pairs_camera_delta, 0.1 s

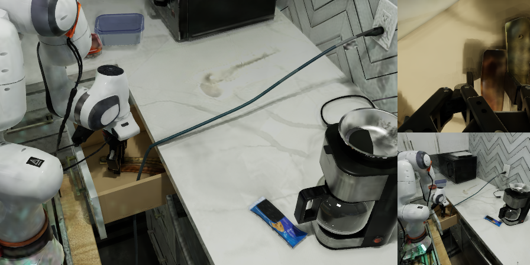R -242 101 1499, -5 77 64, 15 -63 76, 42. Camera 940, 0 -71 -70

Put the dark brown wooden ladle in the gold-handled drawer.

position x=+0 y=-3 z=-3 rotation rx=+0.1 ry=+0.0 rz=+0.1 grip=+1
